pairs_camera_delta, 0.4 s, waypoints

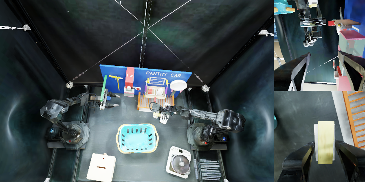R 164 187 1196, -39 30 87, 33 -84 44, 36. L -133 70 1119, 99 14 8, 9 -89 45, 53. Camera 1244, 5 -44 -89

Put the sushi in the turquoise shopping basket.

R: position x=-57 y=-20 z=-77 rotation rx=+1.1 ry=+12.8 rz=+21.7 grip=-36 | L: position x=+0 y=+0 z=+0 grip=+1
